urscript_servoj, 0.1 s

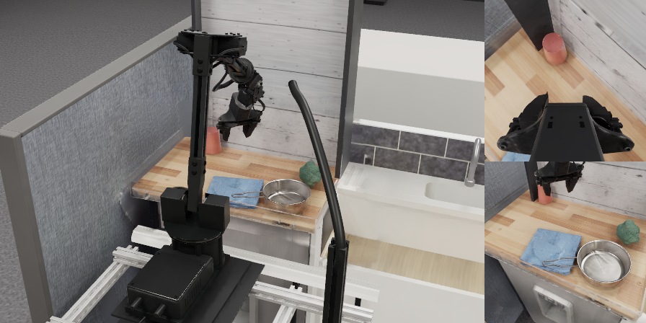R joints 6 16 18 30 41 -62, 363 88 83, 30 34 -89, 74 -68 -1, 43. Camera -762 -407 678, 81 34 -48, 39 -92 0
servoj([0.1114, 0.2800, 0.3194, 0.5213, 0.7075, -1.0801])
rq_move(58)

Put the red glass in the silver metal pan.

servoj([0.1692, 0.3075, 0.3003, 0.6043, 0.6450, -1.1012])
rq_move(59)
